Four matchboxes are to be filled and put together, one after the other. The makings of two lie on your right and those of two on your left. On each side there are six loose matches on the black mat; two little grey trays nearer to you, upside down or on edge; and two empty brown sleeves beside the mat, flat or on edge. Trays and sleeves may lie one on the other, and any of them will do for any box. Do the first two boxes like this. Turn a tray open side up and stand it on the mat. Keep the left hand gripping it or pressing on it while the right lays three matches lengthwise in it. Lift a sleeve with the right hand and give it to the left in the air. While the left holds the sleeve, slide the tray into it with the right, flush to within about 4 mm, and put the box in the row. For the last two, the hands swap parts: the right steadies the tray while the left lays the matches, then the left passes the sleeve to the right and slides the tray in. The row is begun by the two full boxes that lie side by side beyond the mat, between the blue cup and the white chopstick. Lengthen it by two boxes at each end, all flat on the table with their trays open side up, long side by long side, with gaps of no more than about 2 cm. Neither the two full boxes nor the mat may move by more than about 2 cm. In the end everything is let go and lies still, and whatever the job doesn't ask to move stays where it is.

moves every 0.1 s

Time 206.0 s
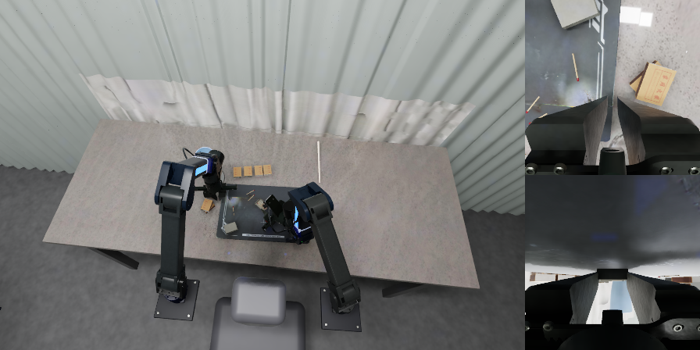C561 R500789368438553558432500427032 L452776370504599488400504500011

R500502500 L482501505507512501500
R500502500 L483503503507513501500
R500502500 L482503504507513501500
R500502500 L486501505505509501500
R500502500 L491503505505507501500
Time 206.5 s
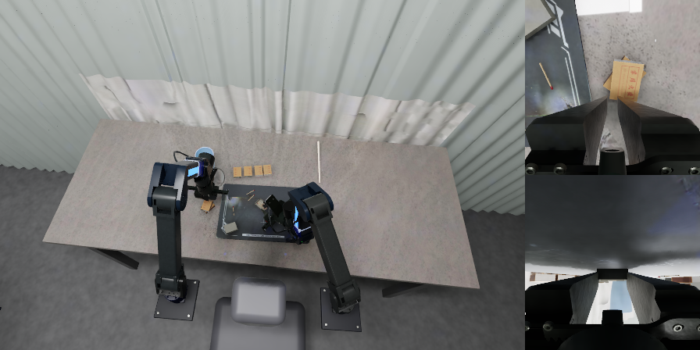C561 R500789368438553558432500427032 L444778370501600493401502515011

R500502500 L494504504504506500500
R500502500 L494505504504505500500
R500502500 L494504504504504500500
R500502500 L495505503503504501500
R500502500 L497503503503504500500
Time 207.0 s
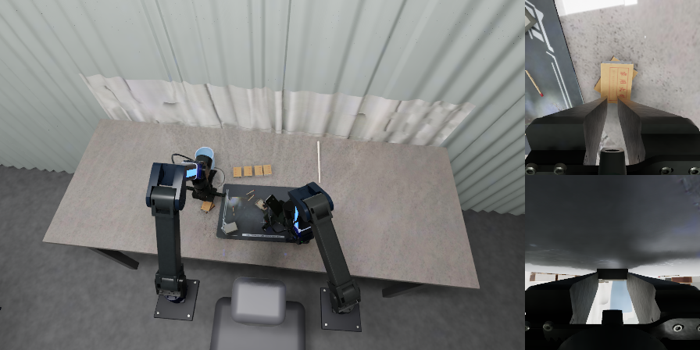C561 R500789368438553558432500427032 L441780370500600497403501523011

R500502500 L499504503503503500500
R500502500 L499506502
R500502500 L500504503
R500502500 L500501502
R500502500 L501499502
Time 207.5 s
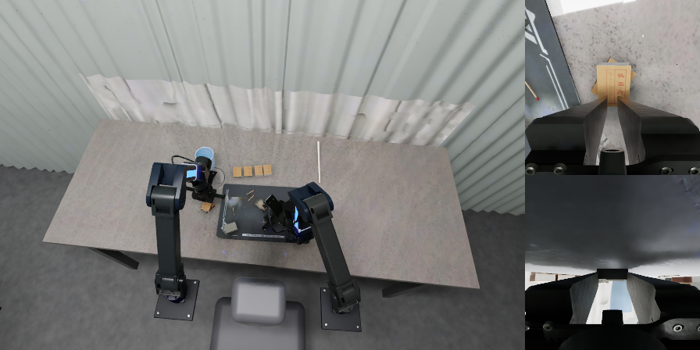C561 R500789368438553558432500427032 L440782370500600498403500525011

R500502500 L501499502
R500502500 L501500502
R500502500 L500500502
R500502500 L500499502
R500502500 L501499502
R500502500
R500502500
R500502500
R500502500
R500502500
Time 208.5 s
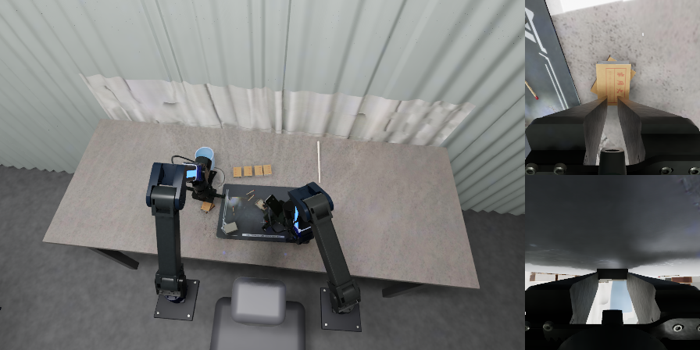C561 R500789368438553558432500427032 L441782371500600499403500525011

R500501500 L500500500500500500540
R500500500 L500500500500500500540
R500499500 L500502500500500500530
R500498500 L500505500500501500511
R500498500 L500507500
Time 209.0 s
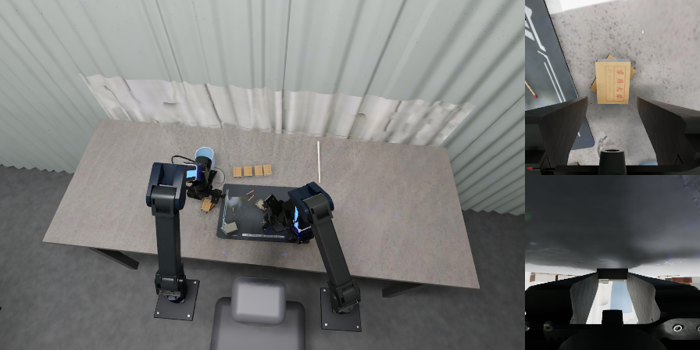C561 R500789368438553558431500427032 L441783371500600500403500526053

R500498500 L500510499
R500498500 L500510499
R500498500 L500509499
L500508500
L499505499
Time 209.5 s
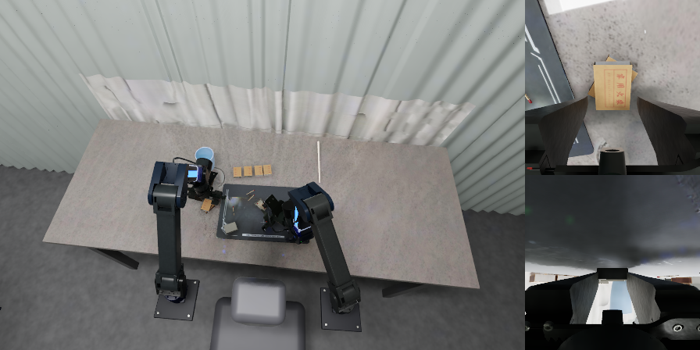C561 R500789368439554558431500427032 L441786371500600500403500526053

L499503499
L500502499
L500502498
L500503498
L500503498
L500502498
hold
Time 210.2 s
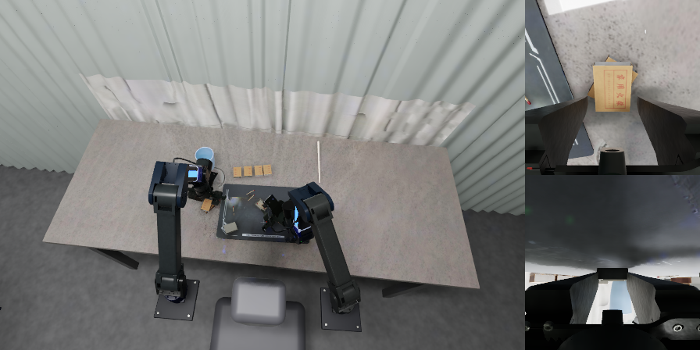C561 R500789367439554558432500427032 L441786371500600500404500526053

hold
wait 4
R501498501500500500530 L500500499500500500493
R501498500500500500530 L500500499500500500493
R504492499500500500521 L500500500500500500486
R506487497 L500499501501500500486
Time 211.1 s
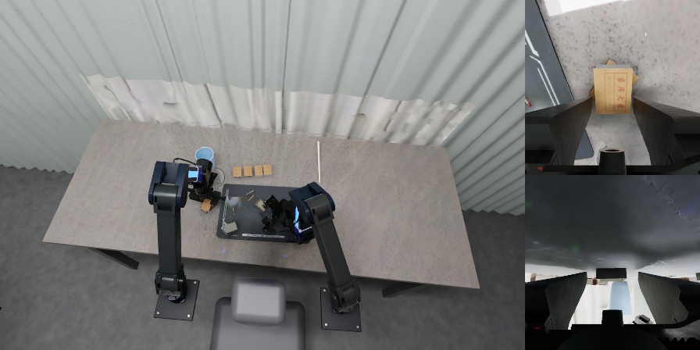C561 R501789366439555557431499427060 L440787371500600499404500526043

R508483496499502504500 L500499501501500500486
R509483494496503506500 L500499501501500500486
R508483497492505511500 L500495501500500500493
R506484500490506514500 L500491501500500500493
R505486499487507515500 L503482501500499497493
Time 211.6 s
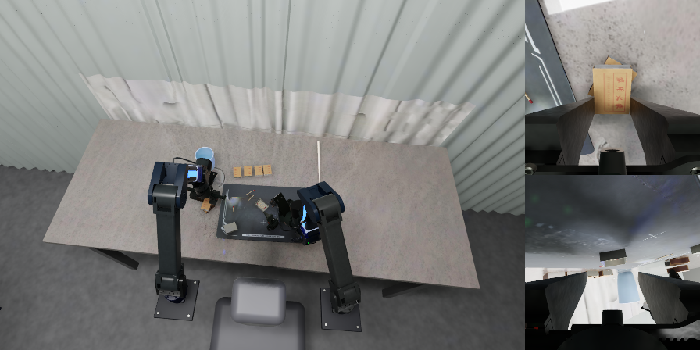C561 R505782364437554556428486432060 L441785371500600500404500526036

R504485499487507515500 L506477501499497495490
R504485500486507515500 L516476501498495489490
R505486501486508516500 L524479500496493484490
R505486501486508516500 L530482499495491481490
R505485502487508516500 L533484500495490480490
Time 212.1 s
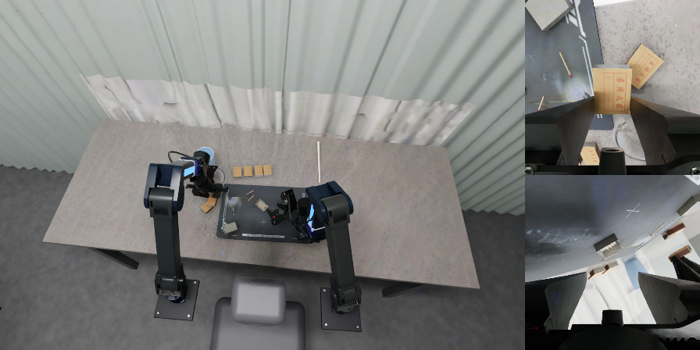C561 R508776363431550553428453450060 L449775372520598496404521518036

R505483503487507515500 L535485501495490480490
R505484503487507515500 L537486501495490479490
R505485502487507515500 L537488501495490479490
R505486501486508516500 L538489501495490479490
R505484503487508516500 L537489502495490480490
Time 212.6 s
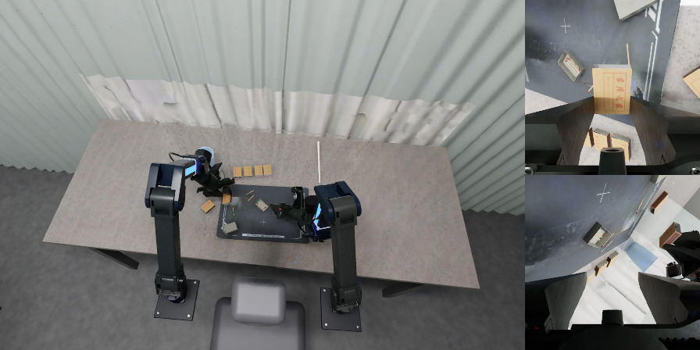C561 R510771363426544551437428472060 L465769372550586494414550500036

R505483504487508516500 L537489503496490480490
R505483504488508515500 L538490502495490479490
R505483504488507515500 L538490503495490479490
R505483504487507515500 L537490504495490479490
R506483504487508515500 L537490504496490479490
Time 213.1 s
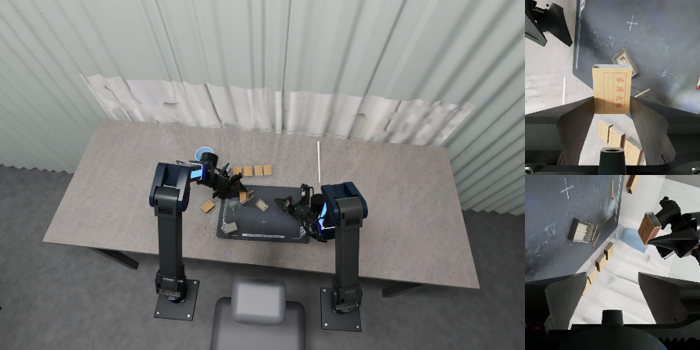C561 R513765364424538552452412494060 L480765372573569497432572485036

R506484504487508515500 L537490504496491479490
R506484504488508516500 L537489505496491479490
R506483504488508516500 L536489506496491479490
R506483504488507515500 L536488506496490479490
R505484505488507514500 L535488506496491480490
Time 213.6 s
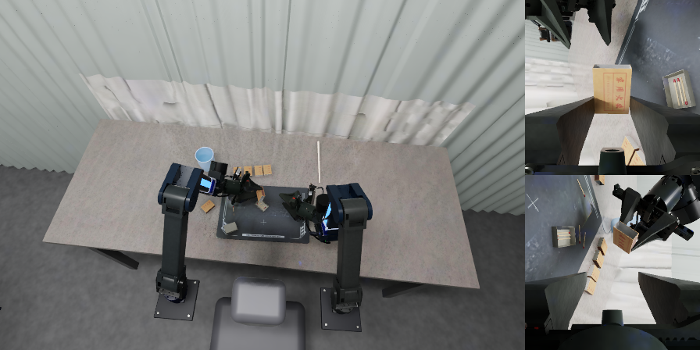C561 R516759365422531555477405521060 L498762373591541507463588468036

R505485504490507513500 L531488506497492481490
R504488503492505510500 L523489506498494485490
R504489504494504509500 L518490504499495488490
R503490504496503507500 L516492503499495490490
R502491503497503506500 L514495502499496492490
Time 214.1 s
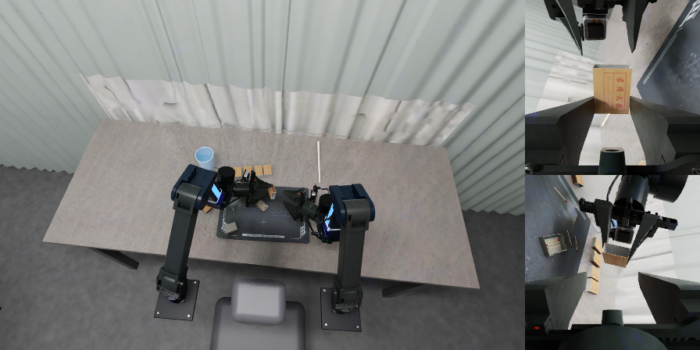C561 R518755365422527557493406534060 L508759374597522514485591462036

R502492502497503505500 L511495502499496493490
R502493503498502504500 L509495503500497494490
R502494503499502503500 L507496502500498496490
R502494503500502503500 L506497501500498496490
R502493503499502503500 L507497501500497495490
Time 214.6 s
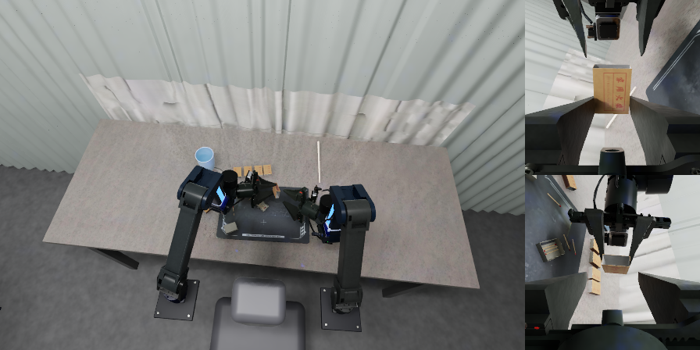C561 R518754365423525558500408539060 L512758374597515517493591460036

R503493504499502503500 L508497501500497495490
R502495503 L506497501500498497490
R501497502 L503497501
R501497502
R501497502
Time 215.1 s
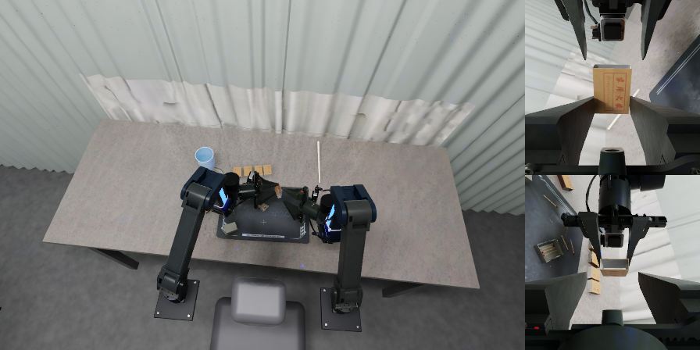C561 R518753366423525559502409541060 L514757374598512518496591459036

R501496502
R501497502
R500498501
hold
hold
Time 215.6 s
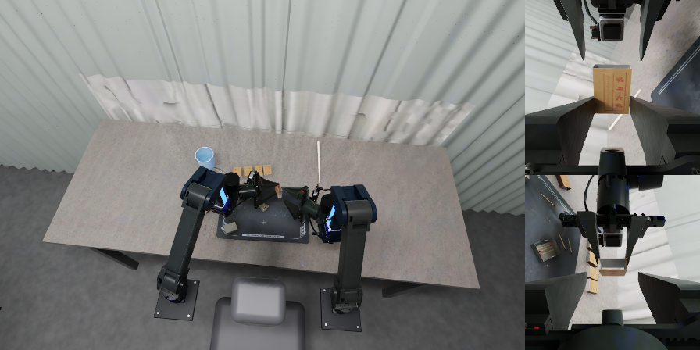C561 R519753366423524559502408540060 L514757374598512519497591460036

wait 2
R497500502500500501495
R495501504500500501495
R493502505500500501495
R493503505500500500495
R494503505500500500495
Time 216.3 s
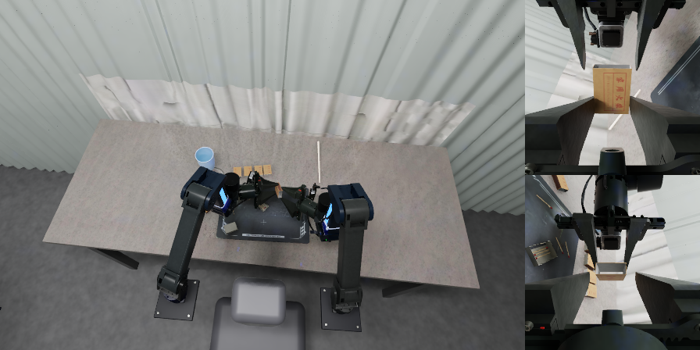C561 R516753368422522558503408539053 L514757374598512519497591459036

R495503504500500500495
R495503504500501500495
R494503504500501501495
R496502504500501501495
R499501502500500500495
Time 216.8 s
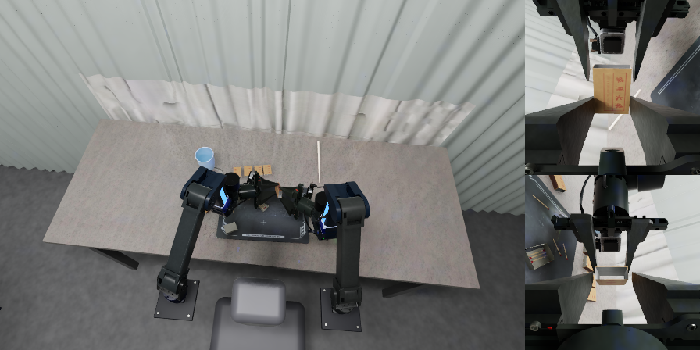C561 R514754369422521558504408539045 L514757374598512519497591459036

R500501501500500500495
R500502500500501499495
R501502500500501499495
R500501500500500499495
R500501500500500500495
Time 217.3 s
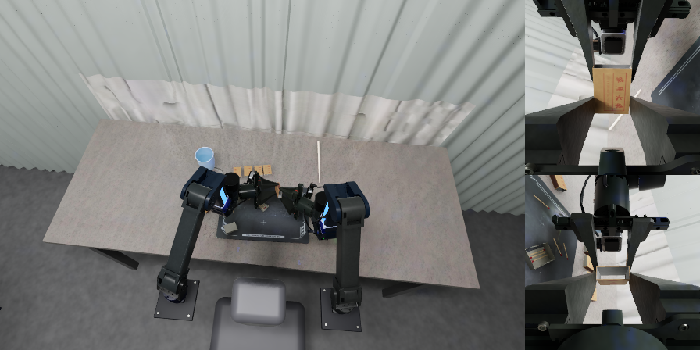C561 R514754369422522558504408539037 L514757374598511519497591460036

R500500500500500500495
R500499501500500500495
R500500500500500500495
R500500500500500500490 L496500499500500500515
L492500499500500500515
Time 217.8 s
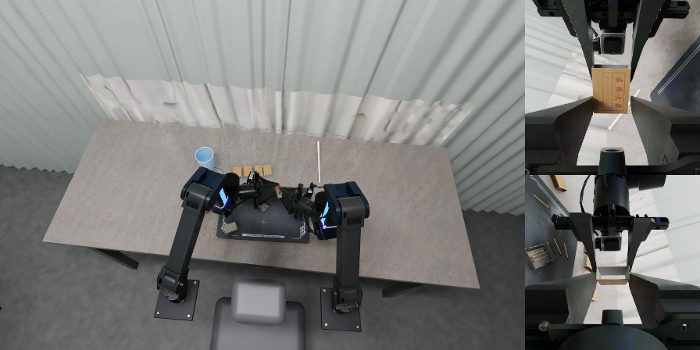C561 R514754369422522558504408540036 L513757374597512519497591459044

R501500500501500499490 L486499498499501502511
L481497497498502504500
R502502500504498495490 L481501497494503508500
R503505499506497491490 L484506496491503512500
R504507499510495486490 L486512496488504515500
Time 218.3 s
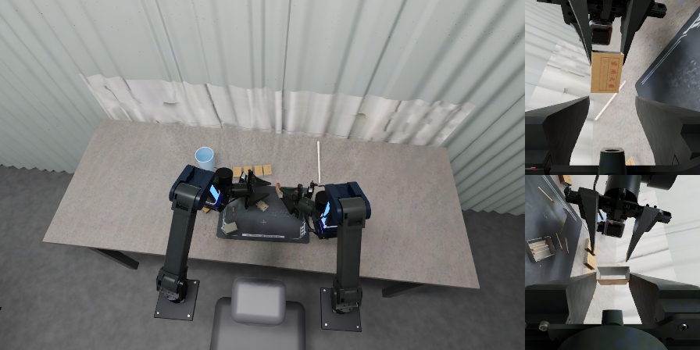C561 R515755370422525558496406534036 L505759374595526515485586451050

R504508498512493484490 L488515496487505516500
R505509498512492483490 L489517496486505516500
R504509497512491483490 L489518496486504517500
R504509496512490483490 L489518497486504518500
R504509496513489484490 L490517497487504518500
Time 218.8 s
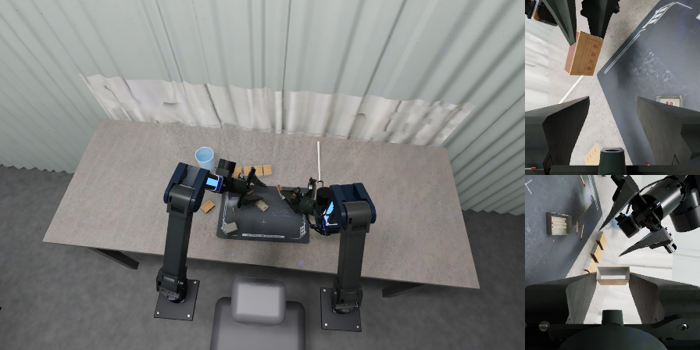C561 R517758369423535554467407514036 L501766374586552501461566436050

R504509496513489484490 L490518496486504517500
R504509497513488484490 L491521494485504517500
R504508497513488485490 L491520494485504517500
R505508496512487486490 L491518494485504517500
R504508496512486486490 L491518494485504518500
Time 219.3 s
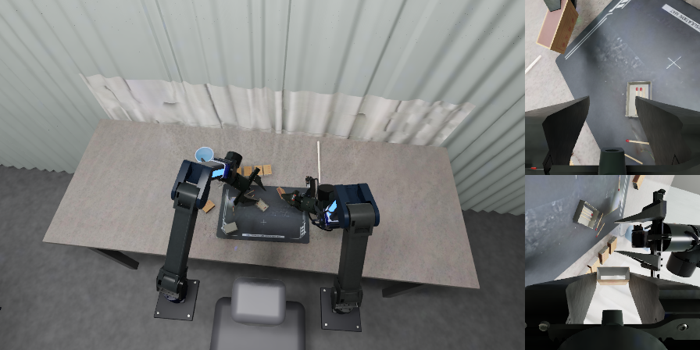C561 R519762368424544548445417490036 L498774374568571484442539428050

R504508496513486486490 L492518494485504518500
R504508496513486487490 L492518494484504518500
R504508496512485488490 L492518493484503518500
R504507497512484489490 L492517492486503516500
R504507495512484489490 L494516492487502513500
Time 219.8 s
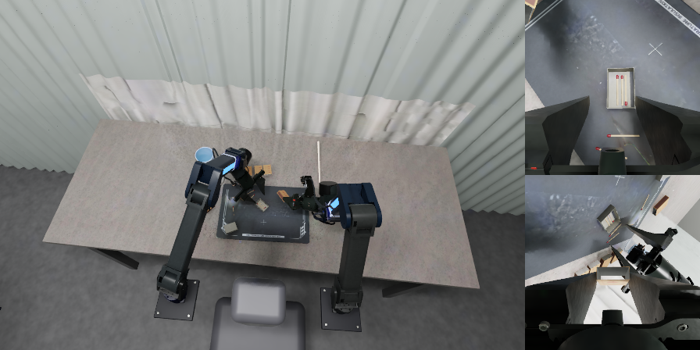C561 R521765367425552540435435462036 L496783373547581466432509427050

R504507495513484489490 L495512493491501509500
R504508495512483490490 L496508494494500506500
R504508496512482491490 L497502497497500503500
R504508494512482492490 L498500498
R503508494512482493490 L498500497
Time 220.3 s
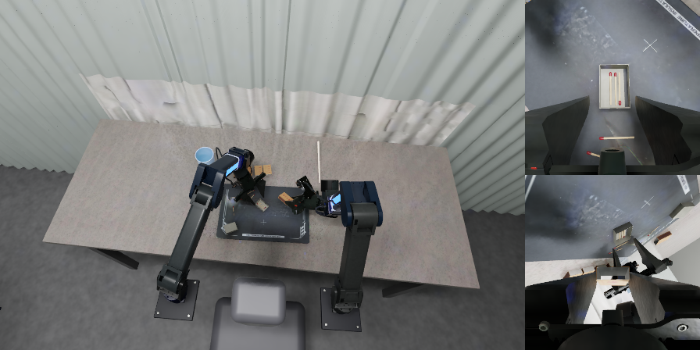C561 R524769366425558532438456435036 L495786372542582462431502428050

R503508494512482493490 L498500498
R503507494512482494490 L498500498
R503507494511481495490 L498500498
R503507495511481496490 L499500498
R503507494511481496490
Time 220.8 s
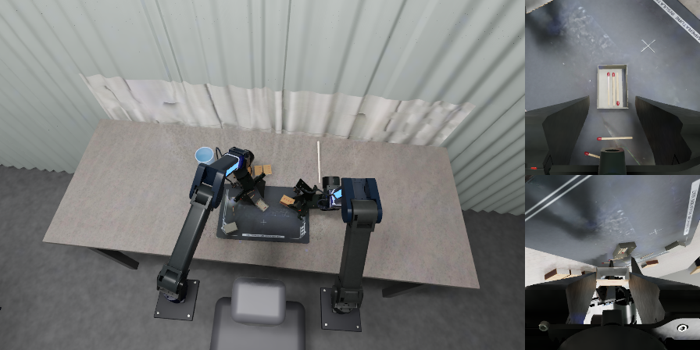C561 R526773366425562523456478413036 L495786372541582461431501428050

R503506493511482497490
R503506493511482498490
R501504494507487500490
R500503494507487500490
R501503495508486501490
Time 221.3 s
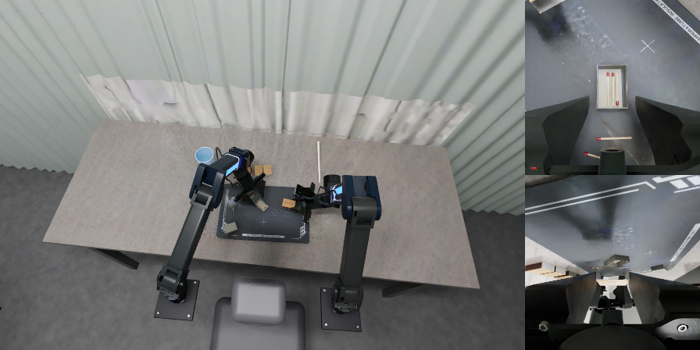C561 R528776365424563515477495403036 L494786372541582461431500428050

R501503495506488501490
R500502494504491502490
R498500494501495502490
R498499496499498502490
R498498497498499502490
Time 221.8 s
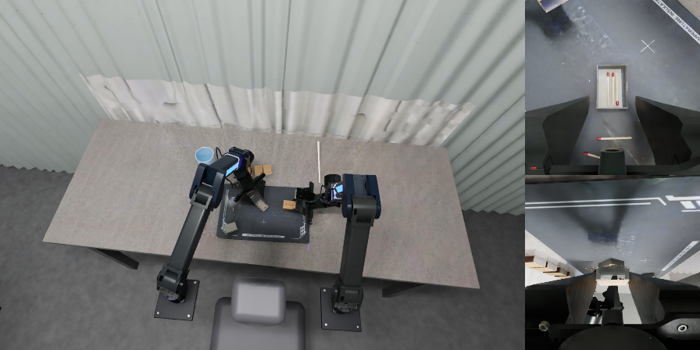C561 R528777365424563512487503401036 L494786372541582461431500428050

R498498497498499503490
R498499496497500503490
R498499496497500503490
R499499497
R499499498
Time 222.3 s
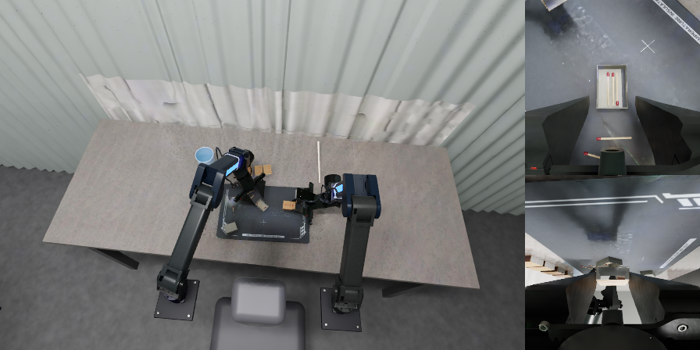C561 R528777364422562510487501401036 L494786372541582461431500428050

hold
hold
hold
hold
L500502500500500500495
L500504500500500500495
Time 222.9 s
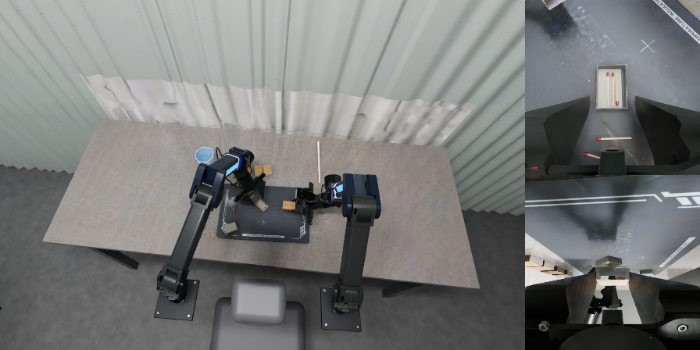C561 R528776364422562510487500401036 L494786372541582461431500428048

L500508501500500500494
L501510502500500500494
L501507502501500499494
L500504502501499499494
L501501503501500499494
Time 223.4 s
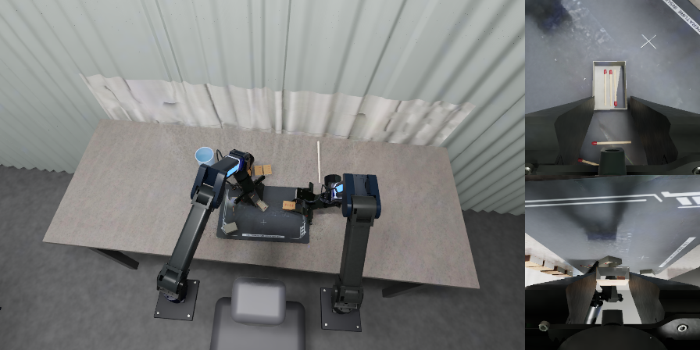C561 R528776364422562510487500401036 L494790371541582460431499428037

L501499503501500499494
L500499502501500500494
L500499501500500500494
L500498502501500500494
L500496501501500500495
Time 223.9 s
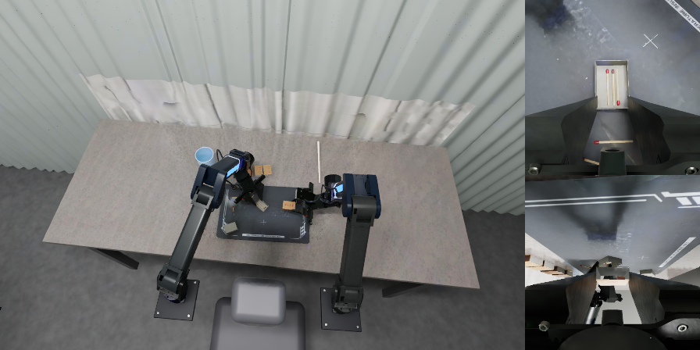C561 R528776364422562510487500401036 L494790372541582460431499428032

L501490500500497498495
L503484501499495497507
L508481500498490494500
L511482498497485491500
L515484497497482490500
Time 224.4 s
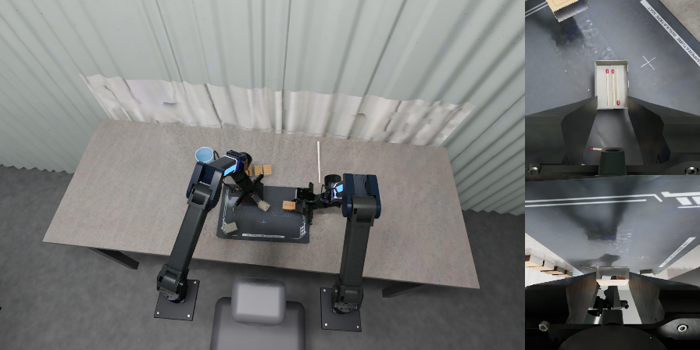C561 R528776364422562510487500401036 L497784369552577463441500419032

L517485499497481489500
L517487500497481489500
L517489500498484490500
L515491501498487492500
L513492502499490493500
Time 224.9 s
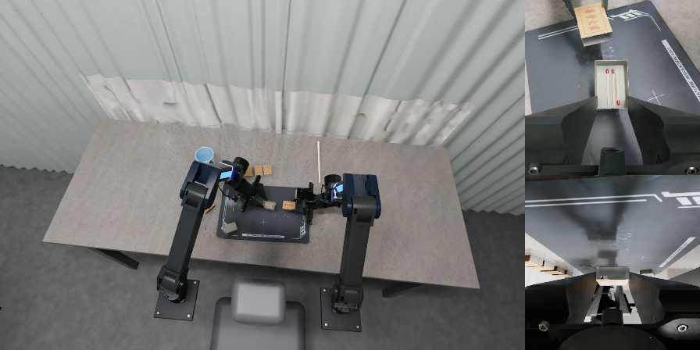C561 R528776364422562510487500401036 L502780367569568474463501407032

L511493502499492494500
L511494502499493495500
L511494501500494495500
L510494501500495496500
L509494502500497497500
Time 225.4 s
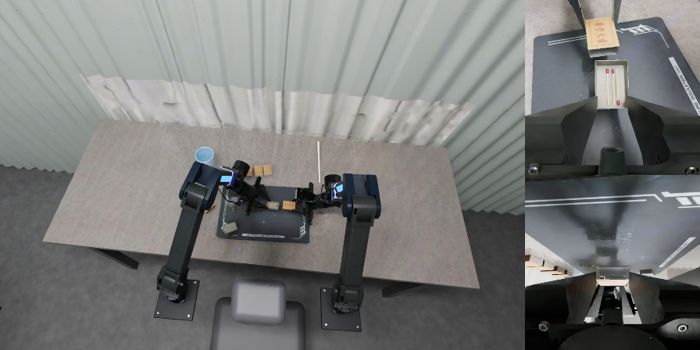C561 R528776364422562510487500401036 L506779366574564479473500404032

L506495503501498498500
L504496502
L502496502
L502496501
L502496501
